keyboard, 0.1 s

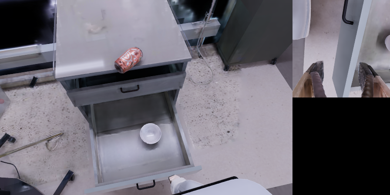R 125 973 87, -11 96 27, -35 -29 89, 56. Camera 672, 0 87 49, 100 0 0

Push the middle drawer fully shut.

> x4
